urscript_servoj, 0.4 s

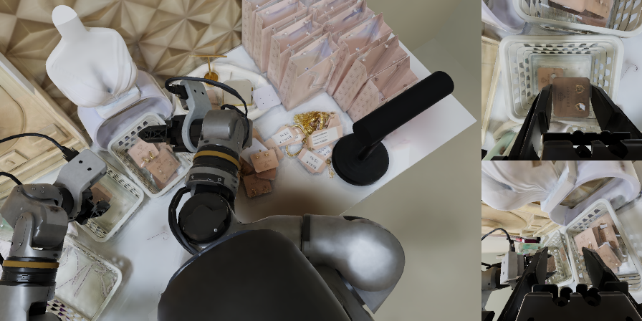R joints -105 34 -116 -3 -96 62 76, 361 -7 136, 61 61 -51, -7 -59 -80, 45. L joints -64 53 -51 8 -11 54 -67, 338 141 76, 16 -31 -94, -93 -36 -4, 44. Camera 49 6 743, 29 -18 -94, -54 -84 0
servoj([-1.8404, 0.5881, -2.0248, -0.0573, -1.6802, 1.0738, 1.3181]) # right
rq_move(114) # right
servoj([-1.1215, 0.9309, -0.8963, 0.1475, -0.1945, 0.9385, -1.1718]) # left
rq_move(118) # left

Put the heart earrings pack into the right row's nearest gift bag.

servoj([-1.8505, 0.5847, -2.0081, -0.0428, -1.6853, 1.0804, 1.3240]) # right
rq_move(117) # right
rq_move(128) # left
